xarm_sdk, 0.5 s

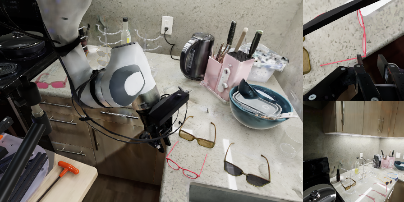R 245 -540 99, -7 -43 -90, -92 38 -11, 30. Camera -165 -603 613, 75 22 -63, 32 -95 5
arm.set_servo_cartesian([245.0, -539.6, 98.5, -173.3, -24.9, -115.4])
arm.set_gripper_position(291)

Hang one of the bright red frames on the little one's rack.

arm.set_servo_cartesian([241.3, -549.7, 73.5, -173.3, -24.8, -116.1])
arm.set_gripper_position(288)
